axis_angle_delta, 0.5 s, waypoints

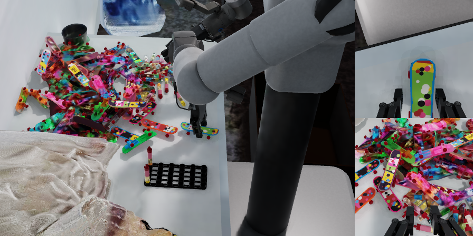R 314 -255 153, 80 33 -50, 37 -93 0, 21. L 204 -91 20, -17 4 -98, 23 97 0, 42. Camera 213 945 1010, 4 -74 -68, -100 -6 0

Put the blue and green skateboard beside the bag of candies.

right position: 0.0 0.0 0.0; rotation: -0.99 0.09 0.05 0.1; gripper: 2.2
left position: 0.2 0.0 -0.3; rotation: 0.27 -0.26 -0.93 0.4; gripper: 0.0
